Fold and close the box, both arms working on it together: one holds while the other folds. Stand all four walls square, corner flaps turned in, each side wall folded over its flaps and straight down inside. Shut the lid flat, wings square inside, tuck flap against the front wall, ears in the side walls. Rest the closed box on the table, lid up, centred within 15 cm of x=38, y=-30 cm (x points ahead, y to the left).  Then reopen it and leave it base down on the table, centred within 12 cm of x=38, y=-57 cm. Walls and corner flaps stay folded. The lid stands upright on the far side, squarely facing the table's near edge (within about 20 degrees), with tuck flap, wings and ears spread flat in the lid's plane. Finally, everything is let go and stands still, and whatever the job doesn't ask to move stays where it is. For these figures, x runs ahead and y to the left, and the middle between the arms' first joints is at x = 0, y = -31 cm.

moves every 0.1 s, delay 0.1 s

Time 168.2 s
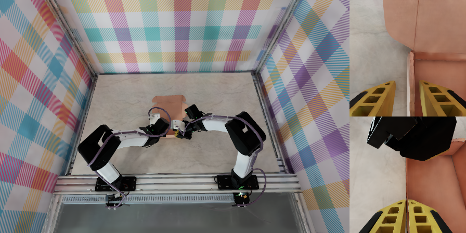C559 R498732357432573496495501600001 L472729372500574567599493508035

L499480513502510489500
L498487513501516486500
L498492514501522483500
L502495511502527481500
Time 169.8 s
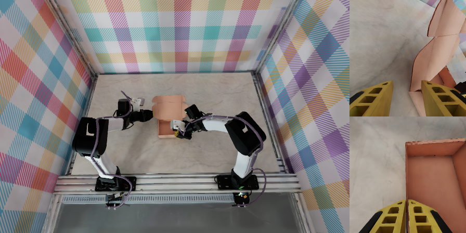C559 R498732357432573496495501600001 L466724390570553548571442459039

L521487500505499503494
L519487499504494508489
L514485499503490511492
L508490498501487513489
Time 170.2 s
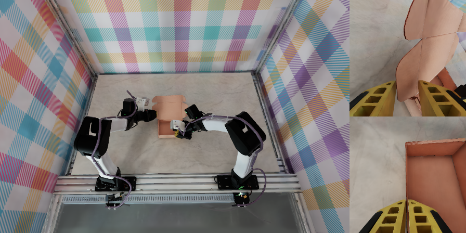C559 R498732357432573496495501600001 L471721390565555552576450459026

L505496497499485515493
L504499499498482517493
L504498501498481518500
L503495503499479518495
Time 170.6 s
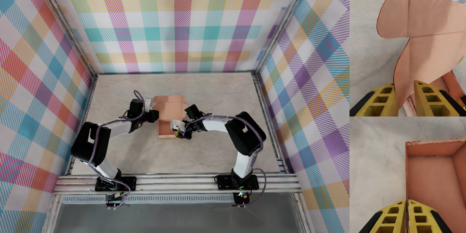C559 R498732357432573496495501600001 L473721388546567559589464471016

L500495503500478519500
L498496502500478519495
L498497502500477520500
L497500502499480517500
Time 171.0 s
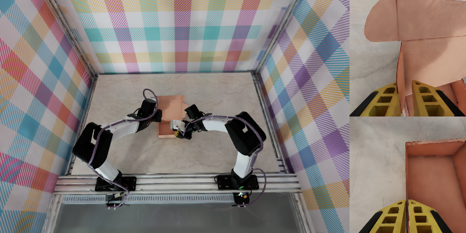C559 R498732357432573496495501600001 L475718388524572565597481485011

L496507501498482515500
L493514499496484514500
L495515498496486514500
L499512498497487513490
